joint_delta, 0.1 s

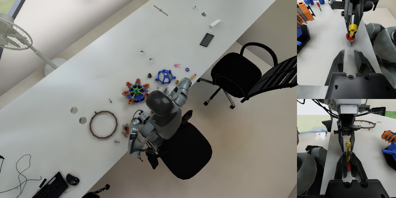R joints -43 -60 100 -10 22 -36 -4, 103 -7 54, 12 95 -28, 99 -13 0, 5. L joints 0 56 -31 -30 -7 11 -49, 109 40 26, -5 -80 -60, -100 6 1, 24. Camera -76 196 1235, 23 -20 -95, -68 -74 -1

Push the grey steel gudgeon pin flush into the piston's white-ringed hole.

R508508498526498470505495 L500500500500500501500501
